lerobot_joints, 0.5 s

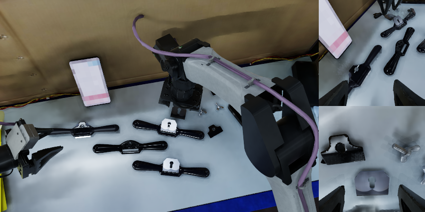R joints 21 135 106 -61 0 45, 420 -70 31, 0 -1 -100, -41 -91 1, 57. L joints 31 118 74 -61 63 107, 354 269 111, 36 -82 -44, -92 -40 1, 50. Camera 112 50 739, 41 -8 -91, -19 -98 0
{"right_j1.pos": 20.8, "right_j2.pos": 135.0, "right_j3.pos": 105.9, "right_j4.pos": -61.2, "right_j5.pos": 0.4, "right_j6.pos": 45.4, "right_grip.pos": 64, "left_j1.pos": 31.4, "left_j2.pos": 118.3, "left_j3.pos": 73.9, "left_j4.pos": -60.9, "left_j5.pos": 62.8, "left_j6.pos": 106.6, "left_grip.pos": 55}

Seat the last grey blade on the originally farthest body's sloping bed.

{"right_j1.pos": 20.8, "right_j2.pos": 136.3, "right_j3.pos": 103.7, "right_j4.pos": -58.1, "right_j5.pos": 0.0, "right_j6.pos": 45.1, "right_grip.pos": 65, "left_j1.pos": 31.4, "left_j2.pos": 118.3, "left_j3.pos": 73.9, "left_j4.pos": -60.9, "left_j5.pos": 62.8, "left_j6.pos": 106.6, "left_grip.pos": 55}
